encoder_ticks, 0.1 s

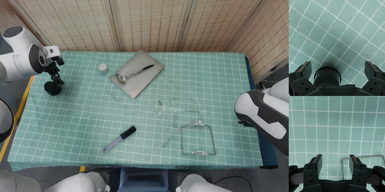R joints -17 -18 -14 -158 -7 140 23, 326 -442 182, -1 0 -100, -100 6 1, 44. L joints 30 19 -9 -120 5 139 33, 543 463 134, 0 1 -100, -87 -49 0, 85. Camera 139 -15 874, 37 2 -93, 2 -100 -1
1855,1839,1885,252,1968,3635,2314,44,2390,2268,1944,685,2108,3627,2428,85

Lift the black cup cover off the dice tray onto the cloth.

1855,1839,1885,252,1968,3635,2314,44,2435,2290,1964,716,2096,3618,2504,85
